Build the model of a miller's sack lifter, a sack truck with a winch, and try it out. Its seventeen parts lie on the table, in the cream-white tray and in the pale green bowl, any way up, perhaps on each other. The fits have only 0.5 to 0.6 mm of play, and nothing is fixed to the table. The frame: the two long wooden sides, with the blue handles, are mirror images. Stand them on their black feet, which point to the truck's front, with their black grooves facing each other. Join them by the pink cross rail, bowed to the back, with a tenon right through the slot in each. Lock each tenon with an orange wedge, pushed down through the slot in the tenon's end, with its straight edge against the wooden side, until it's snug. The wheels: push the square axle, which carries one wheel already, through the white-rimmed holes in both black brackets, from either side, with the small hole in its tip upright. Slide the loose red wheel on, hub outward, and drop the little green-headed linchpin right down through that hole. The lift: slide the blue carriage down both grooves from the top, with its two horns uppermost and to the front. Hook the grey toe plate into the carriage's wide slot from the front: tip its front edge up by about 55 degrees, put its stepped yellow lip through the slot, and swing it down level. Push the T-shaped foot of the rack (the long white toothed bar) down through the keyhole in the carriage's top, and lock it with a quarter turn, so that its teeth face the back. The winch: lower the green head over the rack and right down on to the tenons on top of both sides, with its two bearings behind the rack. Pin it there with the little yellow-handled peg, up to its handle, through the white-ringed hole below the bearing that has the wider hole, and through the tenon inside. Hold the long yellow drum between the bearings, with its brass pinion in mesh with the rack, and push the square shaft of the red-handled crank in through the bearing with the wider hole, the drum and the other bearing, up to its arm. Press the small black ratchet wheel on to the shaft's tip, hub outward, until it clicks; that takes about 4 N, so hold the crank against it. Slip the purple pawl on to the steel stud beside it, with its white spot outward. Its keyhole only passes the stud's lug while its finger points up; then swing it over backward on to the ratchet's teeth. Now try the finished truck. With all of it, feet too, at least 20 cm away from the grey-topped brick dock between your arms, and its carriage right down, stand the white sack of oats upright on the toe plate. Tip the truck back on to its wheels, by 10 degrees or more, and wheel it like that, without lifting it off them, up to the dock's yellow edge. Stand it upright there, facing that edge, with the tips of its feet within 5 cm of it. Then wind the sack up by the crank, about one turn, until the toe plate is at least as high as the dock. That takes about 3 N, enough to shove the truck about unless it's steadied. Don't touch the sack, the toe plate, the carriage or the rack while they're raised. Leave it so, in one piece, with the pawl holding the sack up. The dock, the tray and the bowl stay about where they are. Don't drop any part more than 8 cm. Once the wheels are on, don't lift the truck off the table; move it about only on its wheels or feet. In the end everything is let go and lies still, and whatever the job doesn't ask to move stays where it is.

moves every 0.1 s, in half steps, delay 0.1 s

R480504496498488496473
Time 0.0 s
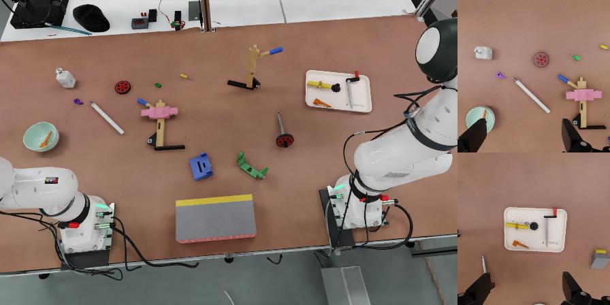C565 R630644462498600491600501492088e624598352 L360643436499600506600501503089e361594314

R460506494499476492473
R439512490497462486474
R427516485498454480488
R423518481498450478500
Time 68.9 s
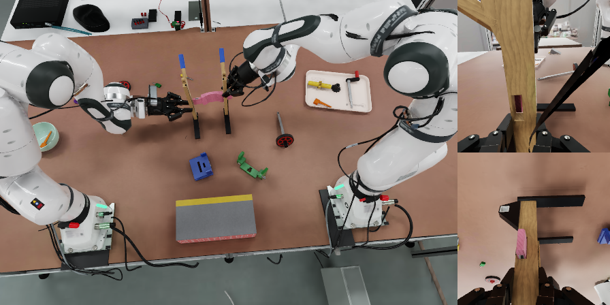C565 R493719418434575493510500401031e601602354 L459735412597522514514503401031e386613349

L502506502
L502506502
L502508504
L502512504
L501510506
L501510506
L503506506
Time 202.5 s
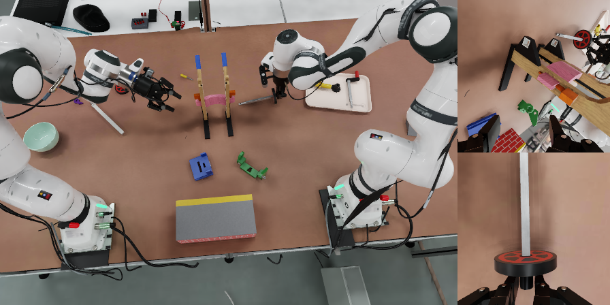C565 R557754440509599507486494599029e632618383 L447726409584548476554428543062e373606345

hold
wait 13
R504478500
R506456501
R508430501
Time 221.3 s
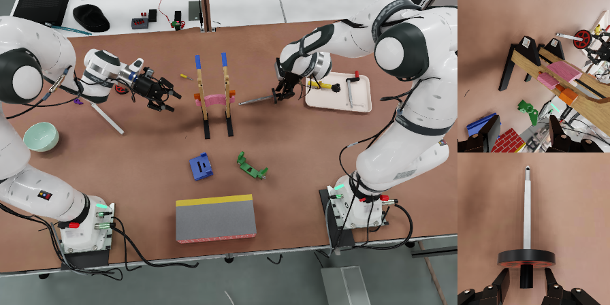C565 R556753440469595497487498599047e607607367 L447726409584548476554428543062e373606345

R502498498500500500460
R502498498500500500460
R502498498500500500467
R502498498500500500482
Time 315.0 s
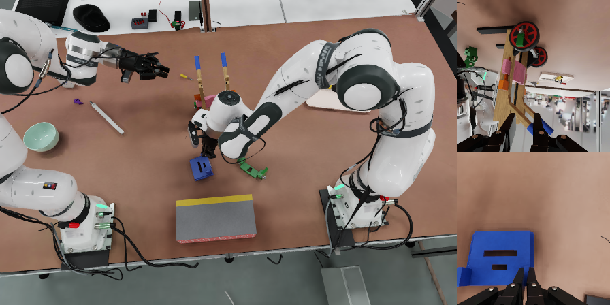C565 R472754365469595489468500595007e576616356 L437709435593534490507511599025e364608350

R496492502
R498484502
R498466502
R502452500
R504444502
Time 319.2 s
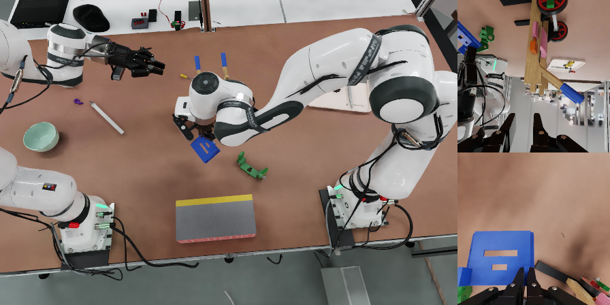C565 R473722373488598515436481574007e586605342 L440685417594534490508509599025e363597326

R505416553544468476493 L497480468
R505414555544468476493 L498492478
R505412557544466476493 L499496484
R505410557544466476493 L499494486
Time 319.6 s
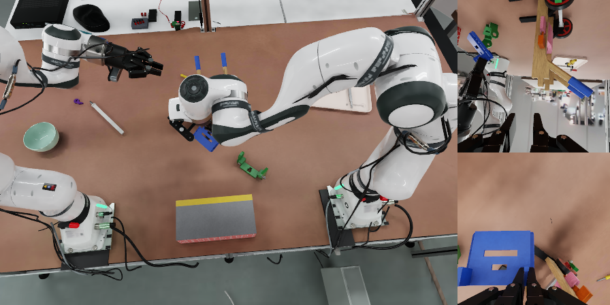C565 R474711378495595532423476559007e588603339 L440682414593534490508509599025e363595320

R505410557545466474493 L499494488
R503408558546466476493 L499492488
R503406558546466476493 L499494490
R503406558546466476493 L499494492
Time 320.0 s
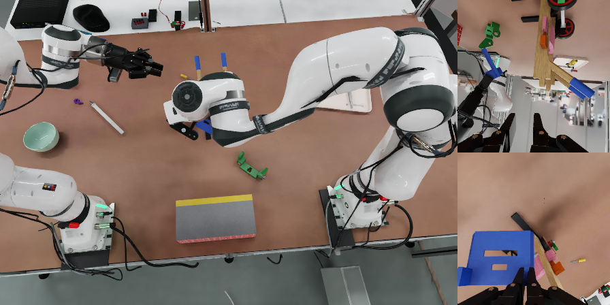C565 R475700383498587549411476539007e589602336 L440682413593534490507510599025e362595319

R505406559544468476493 L498498496
R503404560544468476493
R503404560546468476493 L496504504
R502406564546466476493 L496504504
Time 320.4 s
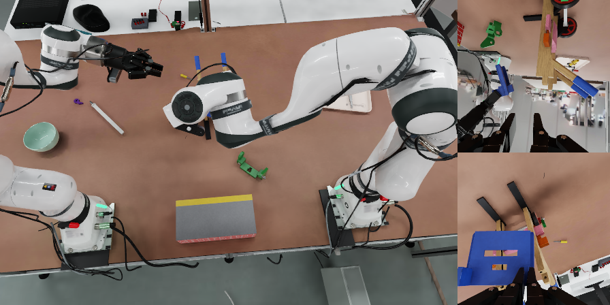C565 R476688389497577564404481518007e592601334 L440681412593534490507511599025e362595318

R504408565546466476493 L498504504
R506426573546466478493 L498504504
R509442579546466478493
R508480571540470479493
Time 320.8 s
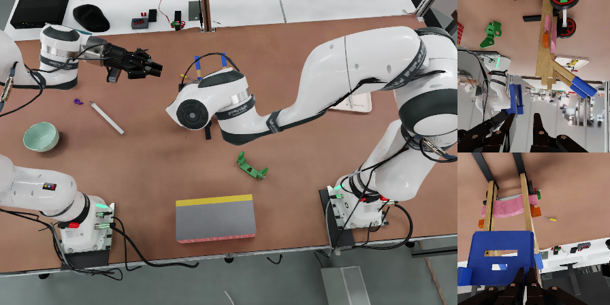C565 R475677398492563578401490498007e594600333 L440681412593534490507511599025e362595318

R503512560534472483493
R500534548523480488493
R494544540515488493493
R489530531510492499493
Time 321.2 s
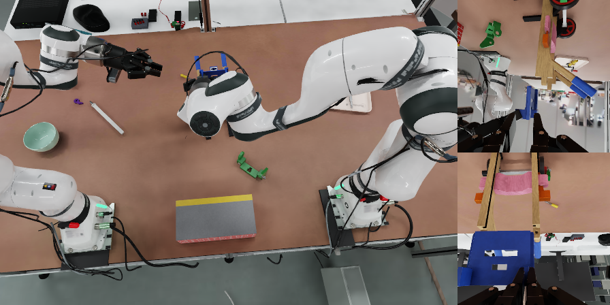C565 R477680405489553584401501486007e595599334 L440681412593534490507511599025e362595318

R482514524510496503493
R480504520508496505493
R480498518508496505493
R480496518508496505493
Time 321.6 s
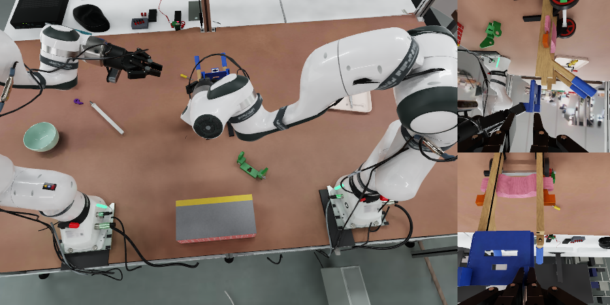C565 R478683406488552584401502485007e594600335 L440681412593534490507511599025e362595318

R480496518508498505493
R484498517506498505493
R487500513
R487500507
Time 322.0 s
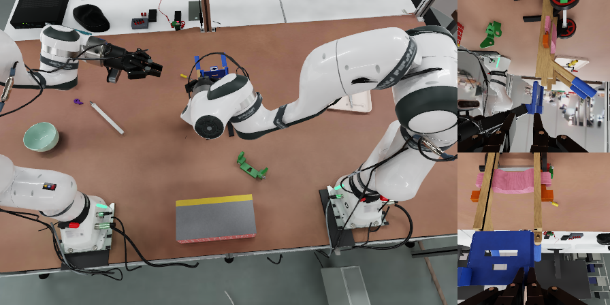C565 R477683408487550586401501484007e594600335 L440681412593534490507511599025e362595318

R490496503
R492496499
R496496498
hold
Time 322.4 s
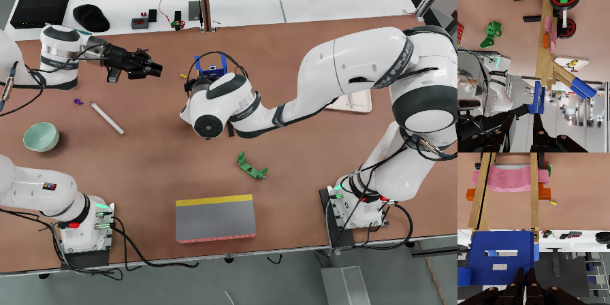C565 R476683409486549586401500484007e593600335 L440681412593534490507511599025e362595318

hold
hold
hold
hold
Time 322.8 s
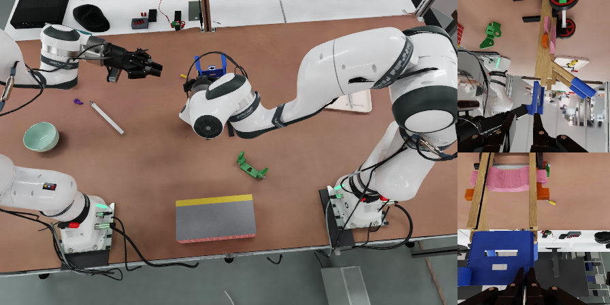C565 R475683408486549586401500483007e592600335 L440681413593534490507511599025e362595318

hold
R504502502
R504506502
R504508502502502498493
R504512502
R504510500
R504506500
hold
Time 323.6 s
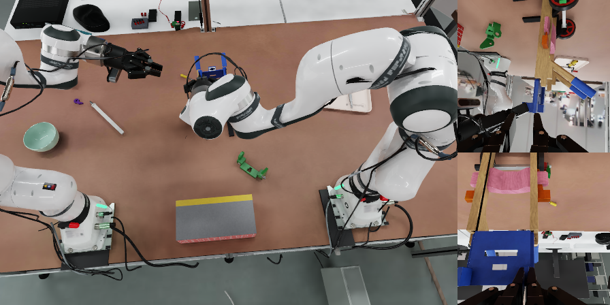C565 R475684408486549586401501483007e592601336 L440681413593534490507511599025e362595318

R504498500
R504498500
hold
hold
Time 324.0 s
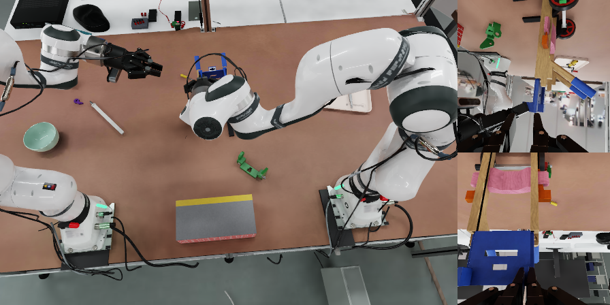C565 R476684408486549586401501484007e592601336 L440681413593534490507511599025e362595318

hold
R502504500
R500506500
R500508500
R502508500
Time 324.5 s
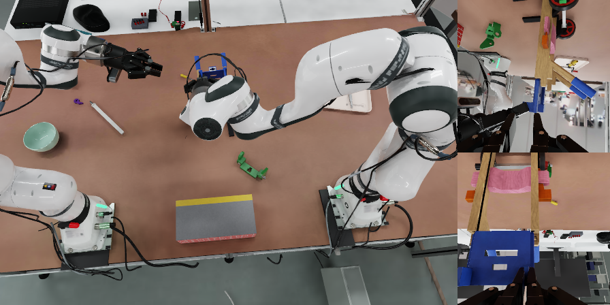C565 R476684409487549586401501484007e591601336 L440681413593534490507511599025e362595318

R502506500
R502506500
R502506500
R502506500
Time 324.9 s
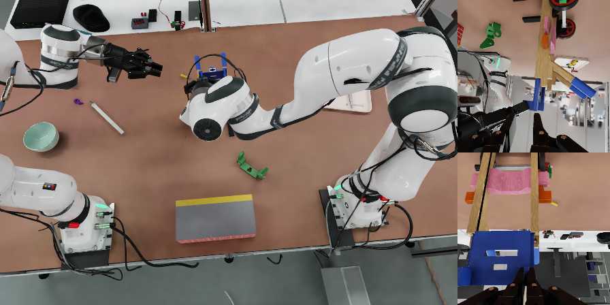C565 R476685409487549586401501484007e591601336 L440681413593534490507511599025e362595318

R502508498
R502506498
R502504498
R502504498
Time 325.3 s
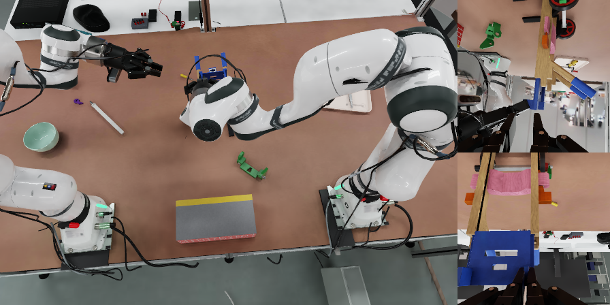C565 R476686409487549586401501484007e591601336 L440681413593534490507511599025e362595318

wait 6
R500508500
R500516500
R500522500
R500528500
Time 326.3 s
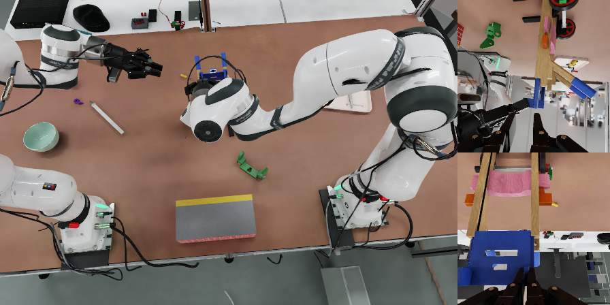C565 R476687408487548587401501484007e590601336 L440681413593534490507511599025e362595318

R500536500
R500542500
R500556500
R498566502
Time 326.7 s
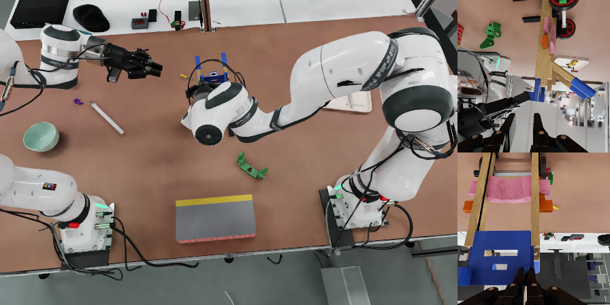C565 R476691408487548587401501484007e589602337 L440681413593534490507511599025e362595318

R498574502
R498576502
R498578500
R498578500
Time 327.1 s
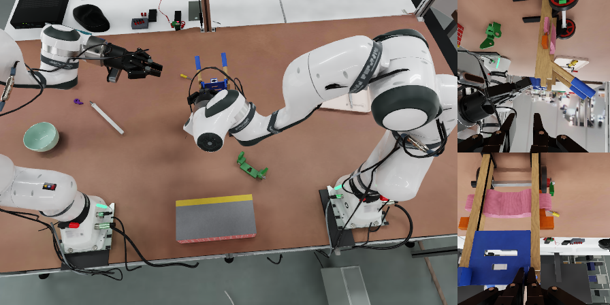C565 R476701408487547587401501484007e584605339 L440681413593534490507511599025e362595318

R498578500
R498578502
R498576502
R498574502
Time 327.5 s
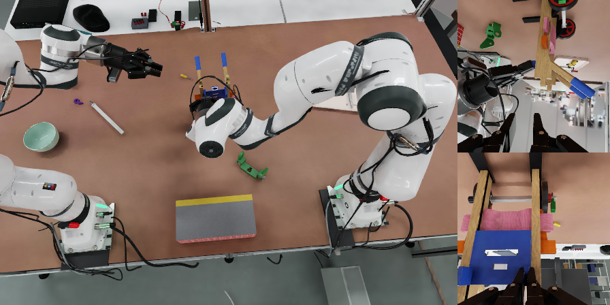C565 R476712408487548587401501484007e580608341 L440681413593534490507511599025e362595318

R496574502
R496576504
R496578504
R493578505
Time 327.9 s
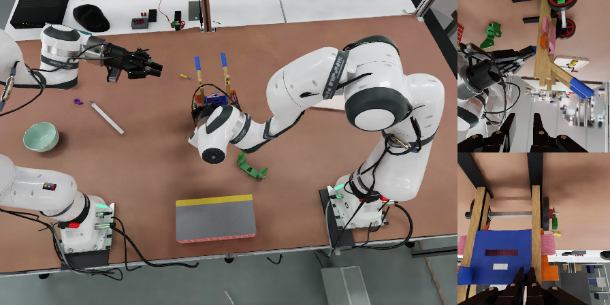C565 R477722408486548587401501484007e575612342 L440681413593534490507511599025e362595318

R493558505
R491552507
R491544507
R491540507
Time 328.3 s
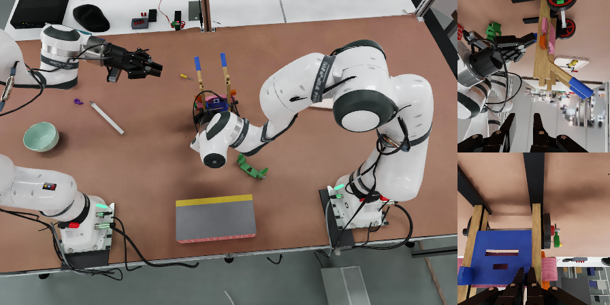C565 R477731408487548587401502484007e571616344 L440681413593534490507511599025e362595318

R491532507
R491530507
R491526507
R491524507
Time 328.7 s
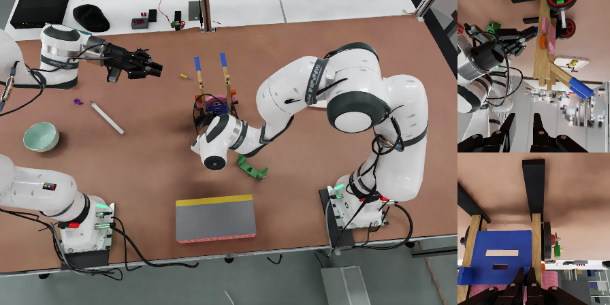C565 R477736408487548587401502484007e568618345 L440681413593534490507511599025e362595318

R491524507
R491524507
R491524507
R491518507
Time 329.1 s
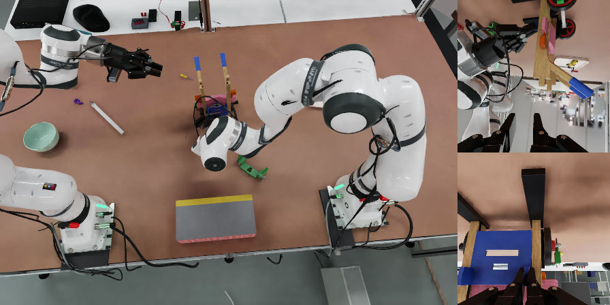C565 R477739408487548586401502484007e567620345 L440681413593534490507511599025e362595318

R491512507
R491506505
R491502505
R493500505
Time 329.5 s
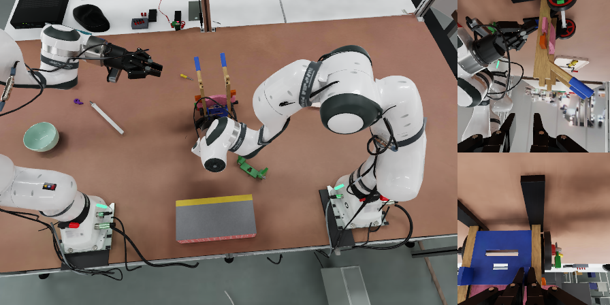C565 R477741408487548586401501484007e566621345 L440681413593534490507511599025e362595318

R493500505
R495500506
R496502504
hold
